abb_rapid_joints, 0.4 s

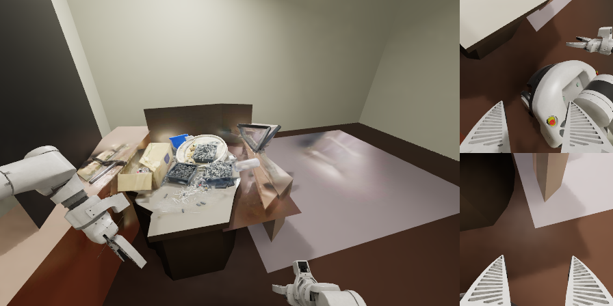R joints -67 0 -1 -101 1 -55 0, 432 -216 -153, 50 2 -87, 1 -100 -2, 119. L joints -2 75 63 -90 -38 70 -72, 385 334 114, -16 -47 -87, -44 -75 49, 119. Base. Camera 41 23 698, 87 1 -49, 1 -100 0
T_ROB_R: MoveAbsJ [-66.7,0.2,-0.6,-101.2,0.8,-54.6,0.0], vmax, fine, tool0;
T_ROB_R: g_MoveTo 119.2;
T_ROB_L: MoveAbsJ [-2.2,74.8,63.0,-90.5,-38.0,70.2,-71.7], vmax, fine, tool0;
T_ROB_L: g_MoveTo 118.6;
Set_base [0.0,0.0,0.0];

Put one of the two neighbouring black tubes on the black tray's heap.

Set_base [18.5,7.4,-1.3];
